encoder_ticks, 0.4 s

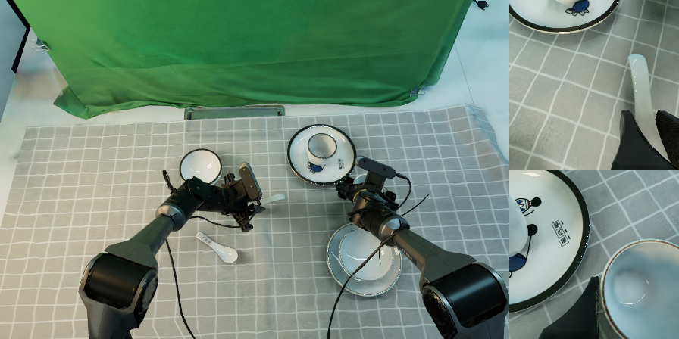R joints 23 109 -60 -57 26 90, 415 -220 55, 53 -23 -82, -40 -92 1, 74. L joints -18 111 -66 -57 37 96, 377 53 63, 21 -61 -76, -94 -33 0, 23. Camera 30 37 971, 44 2 -90, 1 -100 -2
2306,3283,1368,1397,2340,3068,74,1840,3307,1293,1401,2464,3141,23

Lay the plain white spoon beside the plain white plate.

2329,3217,1382,1458,2383,3016,94,1705,3269,1320,1469,2291,2944,0
